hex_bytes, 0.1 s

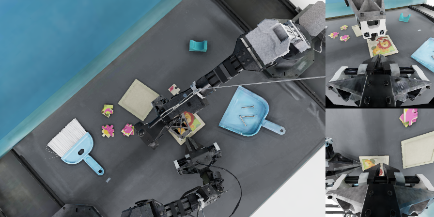R 23 1367 176, -2 100 -3, -64 1 77, 7. L 83 1380 112, -35 47 81, 92 0 40, 0. Camera 1396, 0 99 16, 100 0 0

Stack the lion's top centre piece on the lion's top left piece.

7EE820802800800800FFF800800800800800800FFF
